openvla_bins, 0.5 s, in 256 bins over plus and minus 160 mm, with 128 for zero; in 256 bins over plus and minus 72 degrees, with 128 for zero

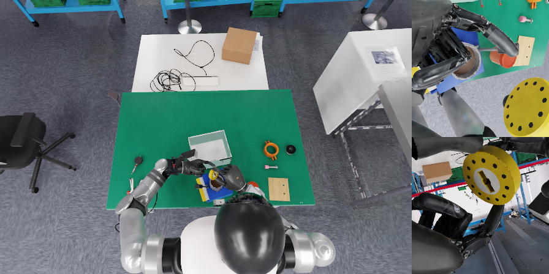R 44 176 1011, -75 -30 59, -19 -75 -63, 56, tips 36 124 124, 46 157 149, 30 99 79, 7 105 80, -18 110 73. L 3 150 1031, 68 52 -51, -65 13 -75, 86, tips 93 -90 128, 95 -163 139, 48 -91 76, 27 -99 79, 11 -103 74. Camera 1287, -2 -42 -91

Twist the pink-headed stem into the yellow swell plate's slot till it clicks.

128 128 128 128 128 128 28 128 128 128 128 128 128 128 128 128 128 128 128 128 128 128 147 144 114 127 127 128 220 128 128 128 128 128 128 128 128 128 128 128 128 128 128 128
